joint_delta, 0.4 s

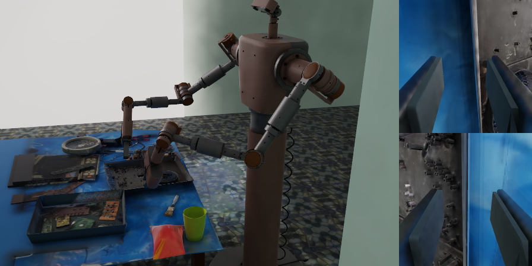R joints 140 -68 -111 -45 70 81 2, 612 -284 57, 20 63 -75, -4 -76 -65, 30. L joints -126 -90 129 -71 -47 73 -30, 593 86 82, 11 -59 -80, -11 -81 58, 27. Camera 932 1683 888, -32 -88 -34, -94 34 0

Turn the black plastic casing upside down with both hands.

R500500500500500500500498 L485494549576442389485499
